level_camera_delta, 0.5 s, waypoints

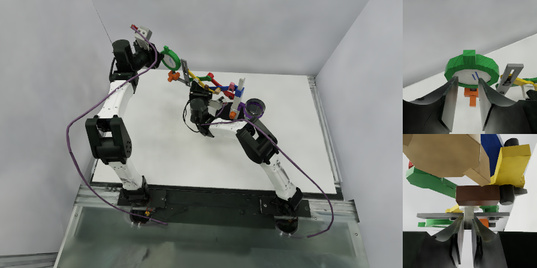R -28 744 658, 13 -1 99, -1 100 1, 12. L -180 612 712, 52 12 85, 86 -3 -52, 27. Camera 930, 0 88 47, 100 0 0

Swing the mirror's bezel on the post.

R500500499500501500488 L507524507486501503499
